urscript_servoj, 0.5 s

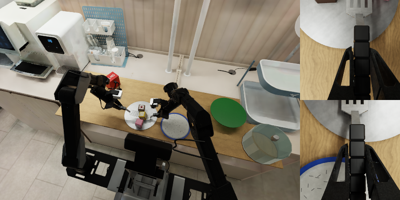R joints 36 155 -134 59 26 -60, 368 32 98, -8 48 -88, 99 14 -1, 16. L joints 4 127 -73 39 -39 89, 338 255 135, 5 -60 -80, -100 -8 0, 16. Camera -95 -41 904, 56 15 -82, 26 -97 0
servoj([0.6331, 2.7137, -2.3375, 1.0211, 0.4600, -1.0421]) # right
rq_move(210) # right
servoj([0.0692, 2.2122, -1.2720, 0.6838, -0.6783, 1.5562]) # left
rq_move(211) # left

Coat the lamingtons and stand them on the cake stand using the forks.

rq_move(255) # right
servoj([0.0770, 2.2701, -1.1959, 0.5408, -0.6826, 1.5332]) # left
rq_move(255) # left
